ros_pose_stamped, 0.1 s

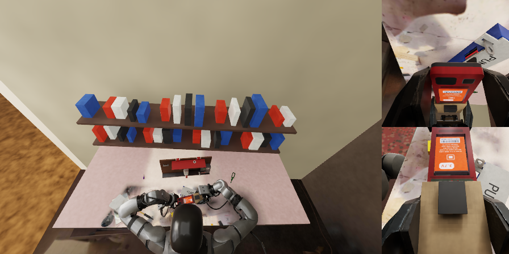R 231 -42 98, -21 73 -65, 97 26 -3, 54. L 202 68 94, 13 -49 -86, 96 27 -1, 47. Camera -69 12 1021, 70 1 -72, 4 -100 3
right_pose: {position: {x: 0.2310, y: -0.0424, z: 0.0984}, orientation: {x: -0.556, y: -0.717, z: -0.246, w: 0.340}}
right_gripper: {position: 0.0540}
left_pose: {position: {x: 0.2023, y: 0.0681, z: 0.0935}, orientation: {x: 0.580, y: 0.771, z: -0.163, w: 0.206}}
left_gripper: {position: 0.0472}

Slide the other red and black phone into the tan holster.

right_pose: {position: {x: 0.2269, y: -0.0248, z: 0.0968}, orientation: {x: -0.556, y: -0.718, z: -0.246, w: 0.340}}
right_gripper: {position: 0.0416}
left_pose: {position: {x: 0.2023, y: 0.0680, z: 0.0936}, orientation: {x: 0.580, y: 0.771, z: -0.163, w: 0.206}}
left_gripper: {position: 0.0352}
